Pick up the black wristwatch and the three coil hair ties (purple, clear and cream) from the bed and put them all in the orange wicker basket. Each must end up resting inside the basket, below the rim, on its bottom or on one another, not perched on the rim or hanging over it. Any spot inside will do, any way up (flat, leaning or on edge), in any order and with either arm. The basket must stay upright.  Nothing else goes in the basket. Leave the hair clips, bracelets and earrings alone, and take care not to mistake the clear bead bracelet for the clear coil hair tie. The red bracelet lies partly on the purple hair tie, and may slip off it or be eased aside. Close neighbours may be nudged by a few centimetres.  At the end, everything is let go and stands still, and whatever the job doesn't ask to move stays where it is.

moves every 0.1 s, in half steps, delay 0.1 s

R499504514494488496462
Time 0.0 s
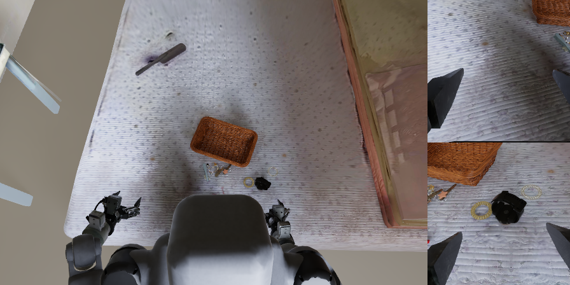C564 R554815338491557582599500511089e607735207 L416783336522560577596499473088e424740191

R500506528487474491462
R508498546487468487470
R506498546487468487489
R506498546489470489500
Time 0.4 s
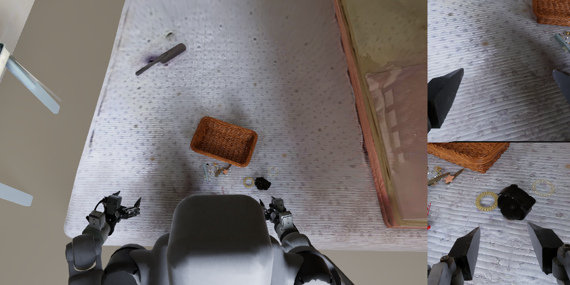C564 R553818342480566573596498529052e614735216 L416783336522560577596499473088e424740191

R508504546487470489500
R510506545487470487500
R510506545487470487500e552480604
R507508542487468487500e549476609
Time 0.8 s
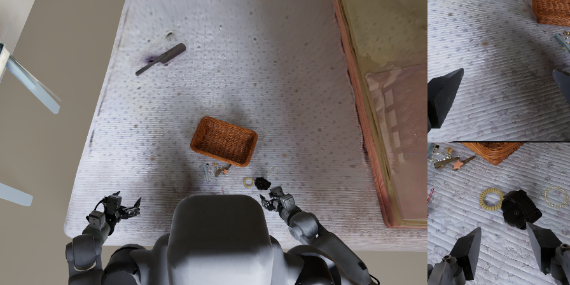C564 R553819349470575559587496549051e623734232 L416783336522560577596499473088e424740191

R509510543487468487500
R509512543487470487500
R510510545487470487500e516492599
R507510544487470489500e512490599
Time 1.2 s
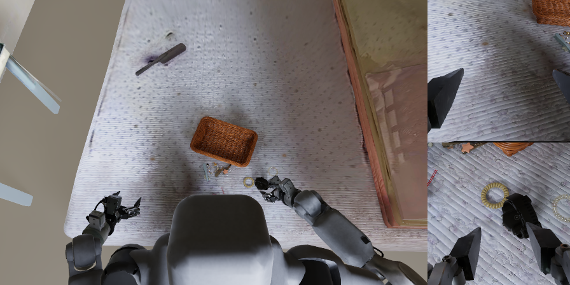C564 R552822355464583543573496568051e629732250 L416783336522560577596499473088e424740191

R511508543489474489500
R509508533491482493500
R504506526494488494500
R501510518496492496500e499492542
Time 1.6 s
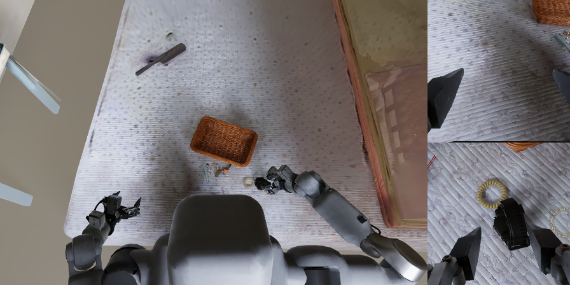C564 R554824360463588530560498580051e630731265 L416783336522560577596499473088e424740191

R499508518496492496500e501490540
R505510516496492496500
R505508518498492496500
R501510516496492496500
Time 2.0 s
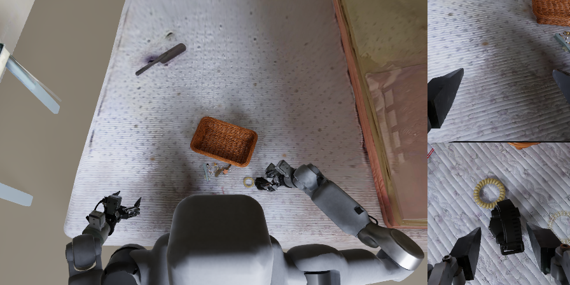C564 R554826363464590524555500583051e629730272 L416783336522560577596499473088e424740191

R499506510
R501500508e501492512
Re504490506
R504500502
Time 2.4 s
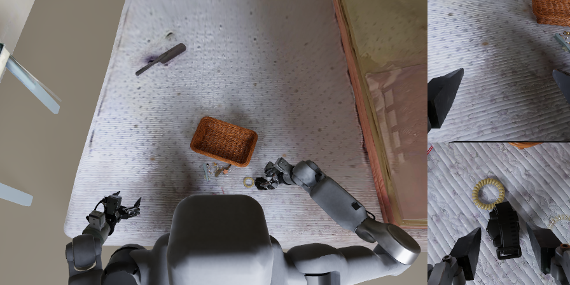C564 R553827364464591522553501585051e628731275 L416783336522560577596499473088e424740191

hold
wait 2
R502512504
R502520504
R500524502
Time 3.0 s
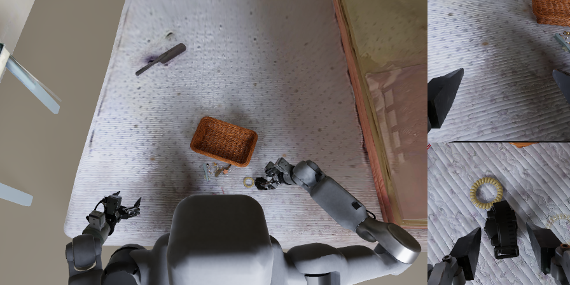C564 R554828365464591522553500585051e629730275 L416783336522560577596499473088e424740191

R498516500
R498514498e503492508
R498516498e503490510
R504516500
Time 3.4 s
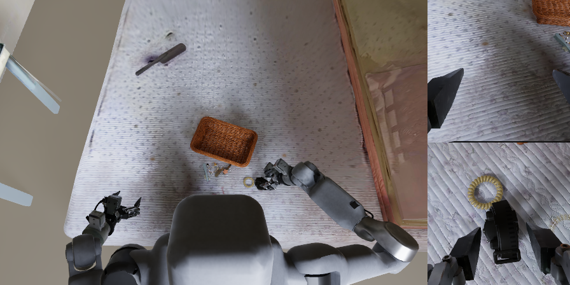C564 R553831365464591522553500585051e628731276 L416783336522560577596499473088e424740191

R504516500
R500516500
R498510500
R498506498e502494504
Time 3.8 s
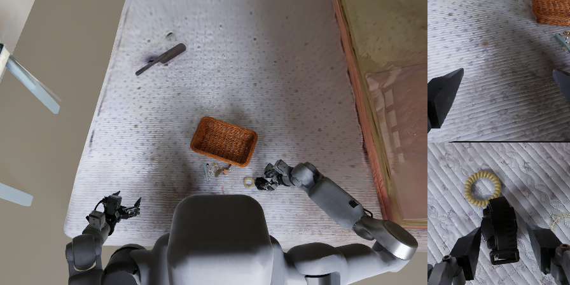C564 R554833365464591522553500585051e628731277 L416783336522560577596499473088e424740191

Re502492504
hold
hold
hold
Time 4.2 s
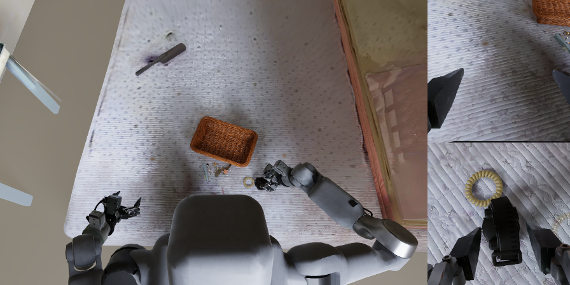C564 R554834365464591522553500585051e628730278 L416783336522560577596499473088e424740191

hold
R502500500502500500460
R502500500502500500460
R500502496500500500460
R496500498500500502478
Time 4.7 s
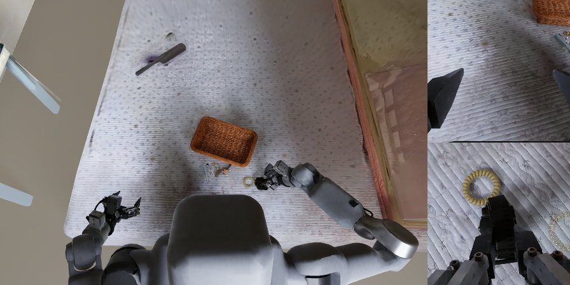C564 R555834365465591523553499585021e628730278 L416783336522560577596499473088e424740191

R496500498500500502481
R498500498500500500482
R500498500500500500482
R496476502
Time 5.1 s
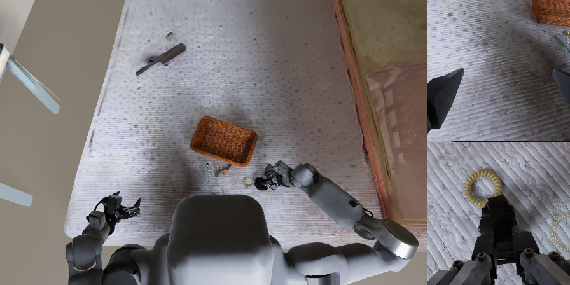C564 R554834365464590523553500585019e628730278 L416783336522560577596499473088e424740191

R494452506
R478422530
R467408547
R449414570e502408606
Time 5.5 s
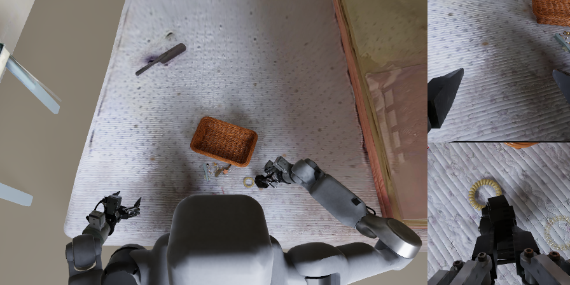C564 R552825367464591522554501584019e629726281 L416783336522560577596499473088e424740191

R452430580e487400623
R456454580
R458466577
R459482563500502498490e462468577
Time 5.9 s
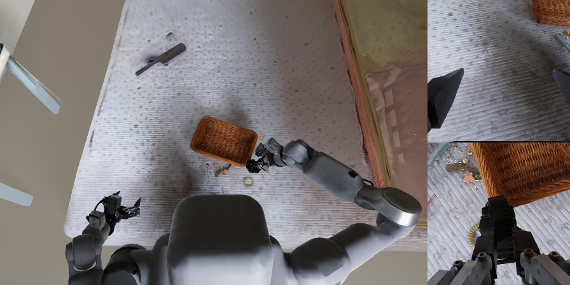C564 R542813380463590523553501584019e626713300 L416783336522560577596499473088e424740191

R457492564e458474575
R459500567
R457508566
R458524557
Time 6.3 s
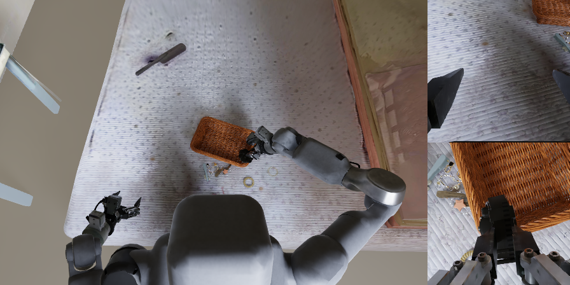C564 R533812392464591523554500584019e618710313 L416783336522560577596499473088e424740191

R460536551e444498558
R467544543e446494554
R484528531
R491528519
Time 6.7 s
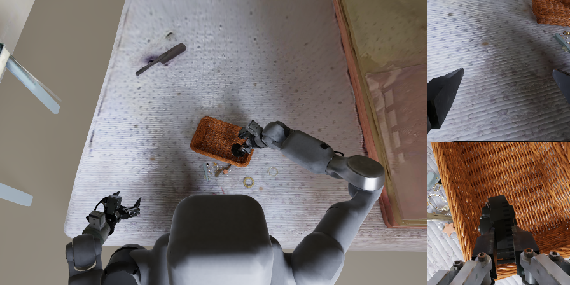C564 R526819401464591523554500584019e609711323 L416783336522560577596499473088e424740191

R493532511
R492536505e477494520
R494530502e478486522
R499522508
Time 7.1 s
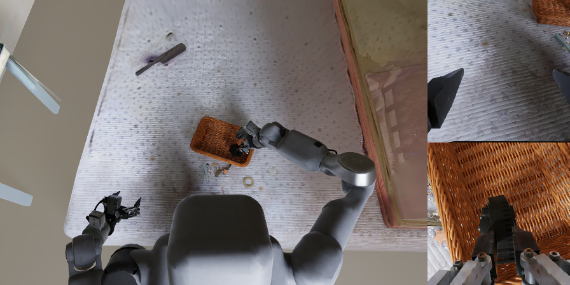C564 R525825403464590523555501584019e604711326 L416783336522560577596499473088e424740191

R499516508
R496516504
R496516500e485492513
R496518500e483488515
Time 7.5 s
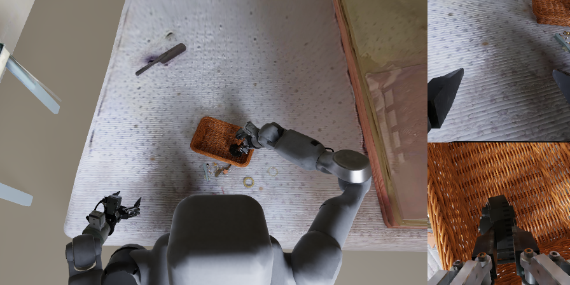C564 R524828405464590523555500584019e602711328 L416783336522560577596499473088e424740191

R498514506
R498506506
hold
hold
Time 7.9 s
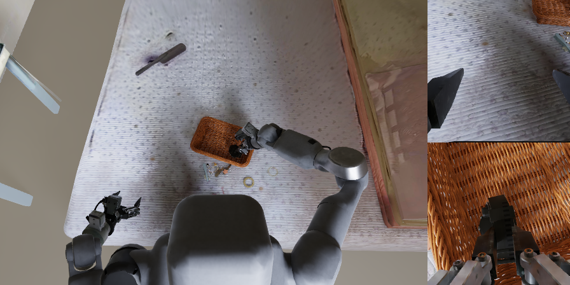C564 R524830405465591523554500584019e600710330 L416783336522560577596499473088e424740191

hold
R498500498500500500540
R498498500500500500540
R508478493500500500540
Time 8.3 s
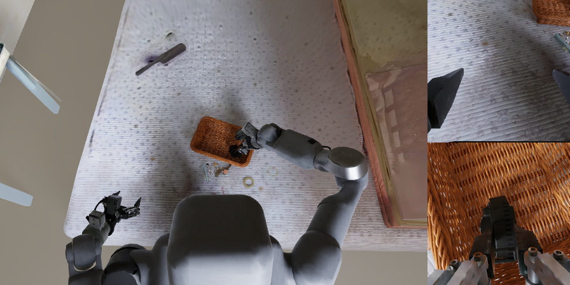C564 R524830405465591523555500584032e600709330 L416783336522560577596499473088e424740191

R517458489500500500525
R541456481502506500511e542454479
R554466472502510500505e550456470
R550482470500508500500
